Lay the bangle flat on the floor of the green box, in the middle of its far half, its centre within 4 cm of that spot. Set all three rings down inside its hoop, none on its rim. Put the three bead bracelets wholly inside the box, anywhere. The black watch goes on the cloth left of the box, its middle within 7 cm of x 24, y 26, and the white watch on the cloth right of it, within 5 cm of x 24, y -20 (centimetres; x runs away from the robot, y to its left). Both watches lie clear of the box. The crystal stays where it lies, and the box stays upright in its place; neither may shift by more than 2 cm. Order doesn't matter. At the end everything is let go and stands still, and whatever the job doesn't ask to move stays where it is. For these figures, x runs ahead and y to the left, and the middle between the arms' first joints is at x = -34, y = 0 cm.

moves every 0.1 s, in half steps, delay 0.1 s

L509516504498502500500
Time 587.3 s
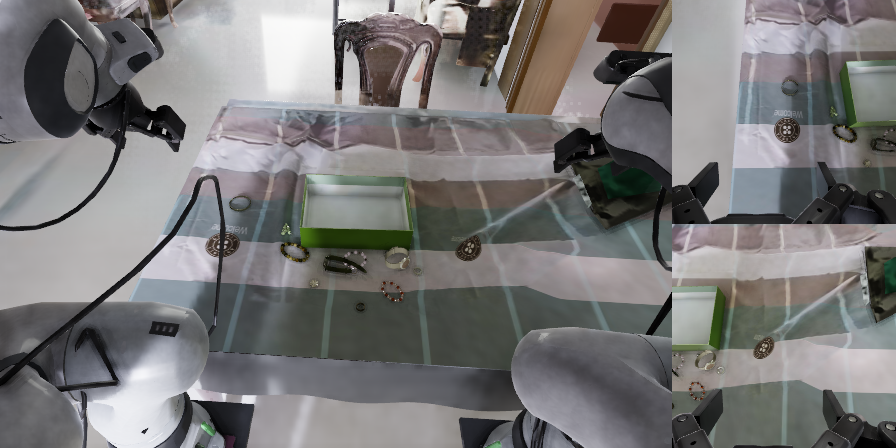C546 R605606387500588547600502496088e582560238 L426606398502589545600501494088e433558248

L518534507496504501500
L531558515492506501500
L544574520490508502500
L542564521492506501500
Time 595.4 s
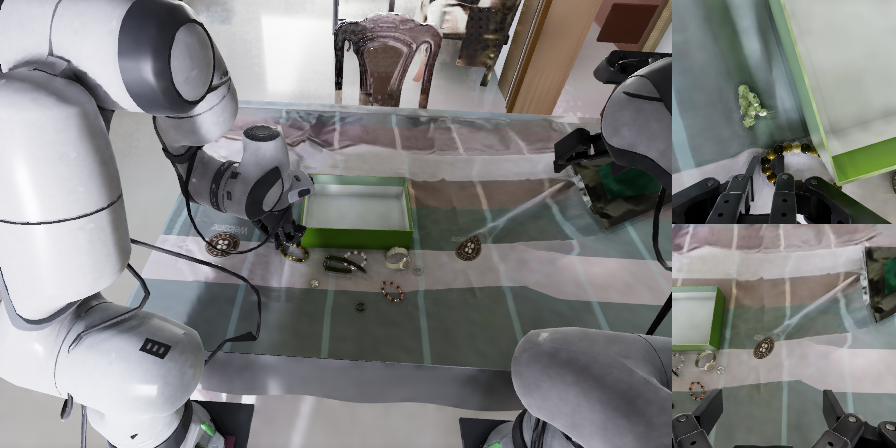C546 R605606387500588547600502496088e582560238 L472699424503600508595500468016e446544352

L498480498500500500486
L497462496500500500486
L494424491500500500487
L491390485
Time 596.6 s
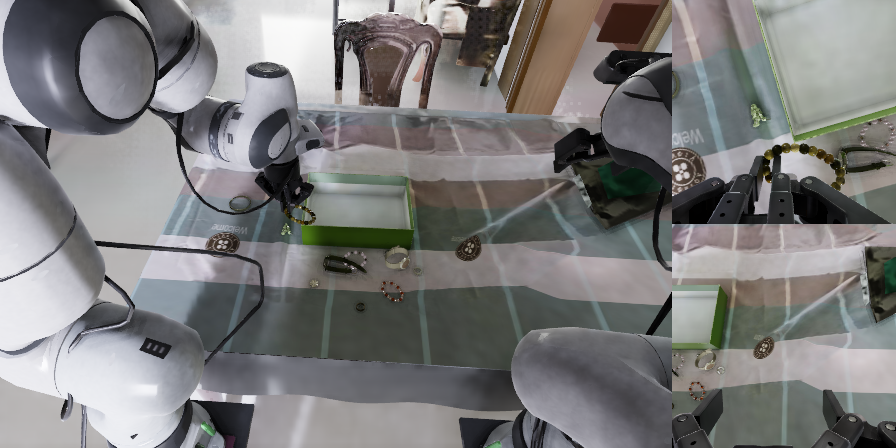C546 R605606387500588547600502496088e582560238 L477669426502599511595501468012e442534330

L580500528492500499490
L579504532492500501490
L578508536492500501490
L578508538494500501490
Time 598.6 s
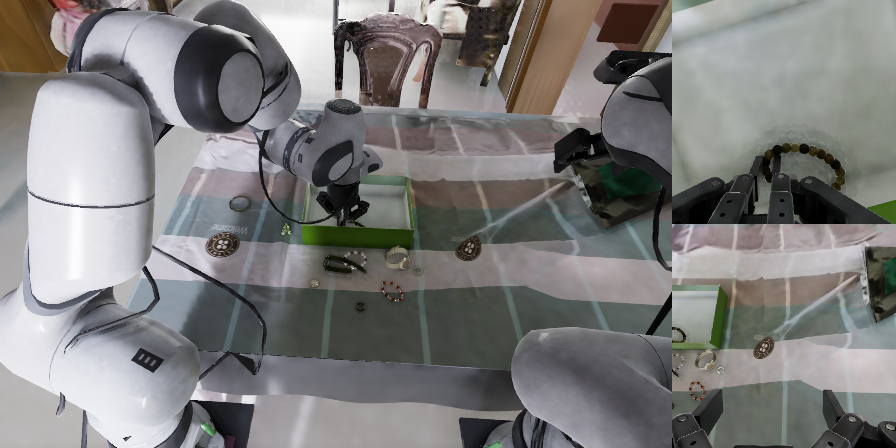C546 R605606387500588547600502496088e582560238 L509695439503600508595500468012e458553360

L505514505
L503514506
L503512506
L503510506
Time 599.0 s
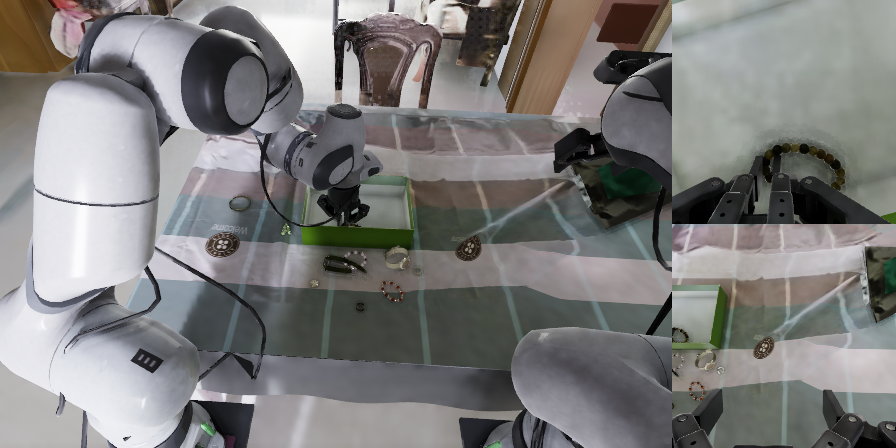C546 R605606387500588547600502496088e582560238 L510697439503600508595500468012e458554361

L503508504
L503504504
L503502504
L503500504
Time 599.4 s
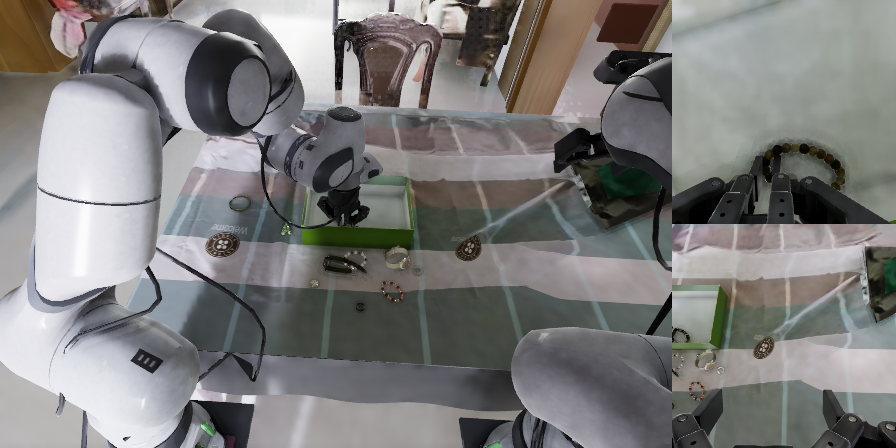C546 R605606387500588547600502496088e582560238 L510699440503600508595500468012e459555362

L501500504
hold
hold
hold
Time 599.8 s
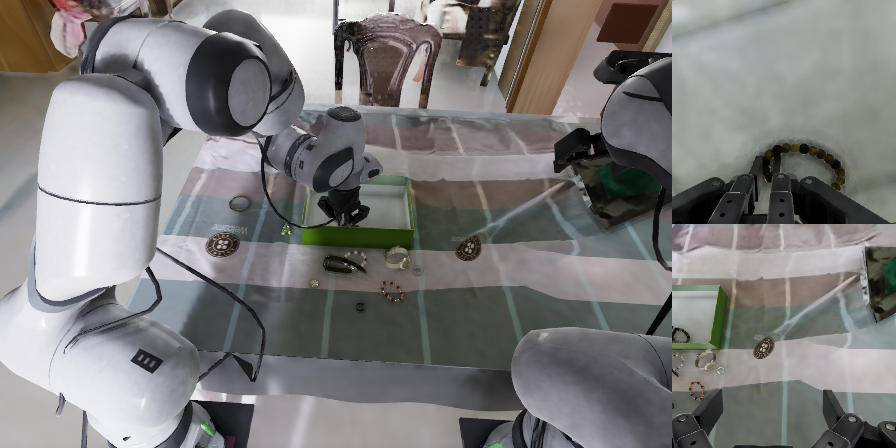C546 R605606387500588547600502496088e582560238 L510699440503600508595500468012e459556362

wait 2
L500500500500500500540
L500498500500500500540
L498478500500500500540
L496458501500500500540
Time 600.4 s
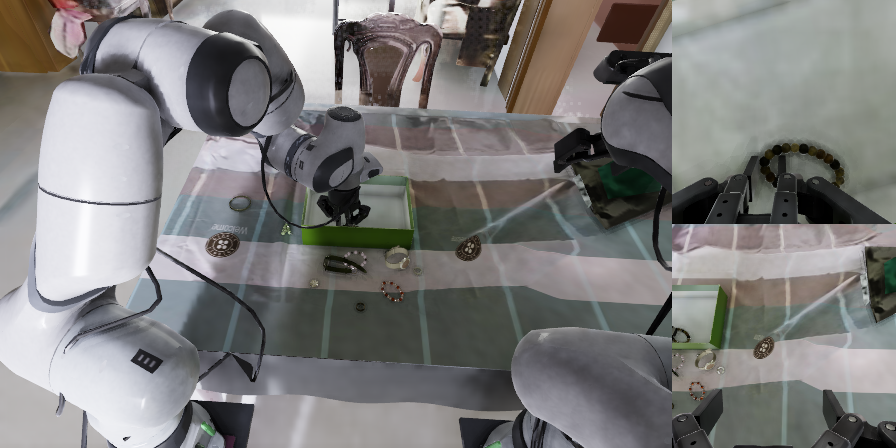C546 R605606387500588547600502496088e582560238 L510699440503600508595500468025e459555362

L482426503498496500540
L468396502496494503540
L447382502494490503532
L435378500492490501523
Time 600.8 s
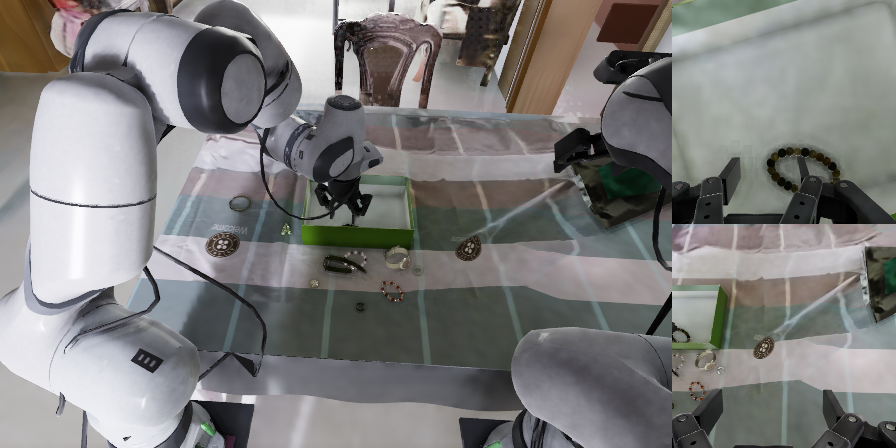C546 R605606387500588547600502496088e582560238 L509691443503599510595501470059e457553360

L422400498490490500515
L414422496490492500507
L409452494490494500500
L409472494490496500500
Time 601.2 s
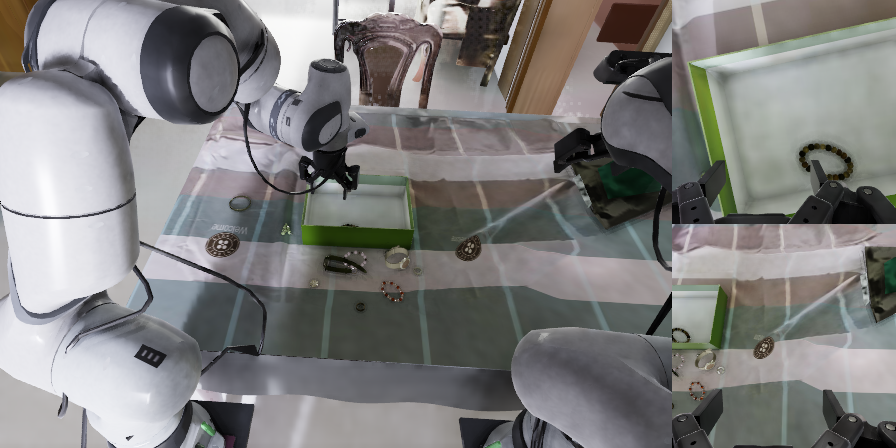C546 R605606387500588547600502496088e582560238 L500677448501600510597501476078e452547354

L409486493489498498500
L409494494489498498500
L409498494489498498500
L409502494489496498500
